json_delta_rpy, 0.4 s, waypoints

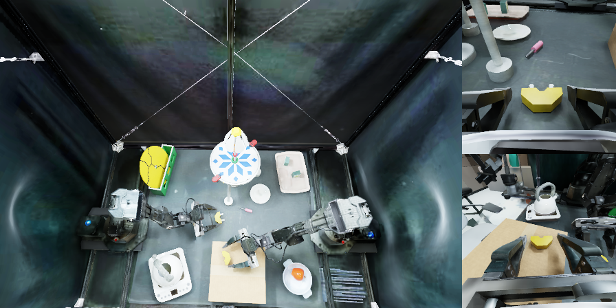R -120 1 123, -32 90 -31, 94 33 0, 67. L 57 58 32, 20 -90 -38, -98 -21 0, 66. Camera -204 -2 1250, 43 0 -90, 1 -100 1

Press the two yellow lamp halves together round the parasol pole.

{"right": {"position": {"x": -1.3, "y": 6.7, "z": -3.8}, "rotation": {"roll": -0.3, "pitch": 0.6, "yaw": -1.1}}, "left": {"position": {"x": 2.4, "y": -4.5, "z": -0.4}, "rotation": {"roll": -0.4, "pitch": 0.1, "yaw": 0.2}}}
